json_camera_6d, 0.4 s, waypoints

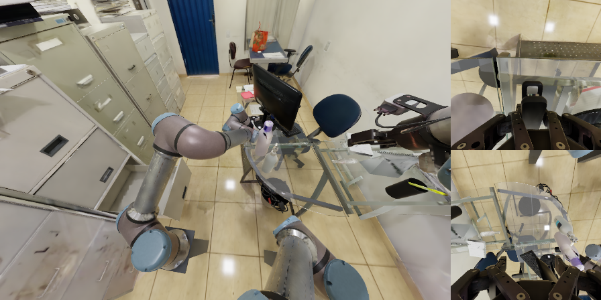R 449 -20 408, 13 14 98, -99 -9 14, 87. L 230 -104 982, 54 48 69, -5 -80 60, 37. Camera 771, -5 -59 -80
{"right": {"position": [0.449, -0.020, 0.408], "rotation": [-0.112, 0.986, -0.124, -0.985, -0.094, 0.143], "gripper": 0.087}, "left": {"position": [0.230, -0.104, 0.982], "rotation": [-0.842, 0.355, 0.406, -0.049, -0.799, 0.599], "gripper": 0.037}}

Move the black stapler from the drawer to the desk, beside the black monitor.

{"right": {"position": [0.449, -0.020, 0.408], "rotation": [-0.112, 0.986, -0.124, -0.985, -0.093, 0.143], "gripper": 0.088}, "left": {"position": [0.229, -0.101, 0.986], "rotation": [-0.841, 0.356, 0.408, -0.048, -0.799, 0.599], "gripper": 0.000}}
